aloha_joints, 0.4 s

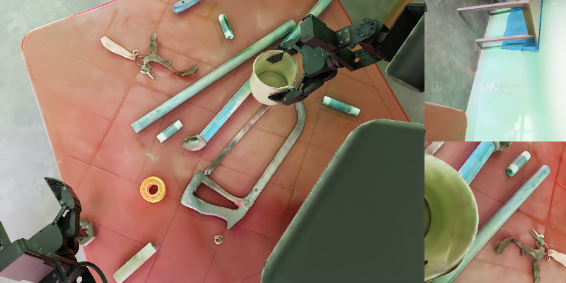R joints 45 -33 -27 -139 -13 43 43, 313 -298 103, 52 45 -72, 65 -76 0, 93. L joints 19 13 3 -137 14 38 -1, 487 229 211, 96 -14 -25, -14 -99 -1, 108. Camera 169 61 836, 18 -21 -96, -75 -66 0
[0.330, 0.235, 0.051, -2.388, 0.237, 0.658, -0.020, 1.00, 0.780, -0.578, -0.479, -2.427, -0.230, 0.744, 0.754, 0.86]

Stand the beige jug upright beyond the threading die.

[0.330, 0.235, 0.051, -2.388, 0.237, 0.658, -0.020, 1.00, 0.594, -0.659, -0.277, -2.457, -0.225, 0.874, 0.691, 0.64]
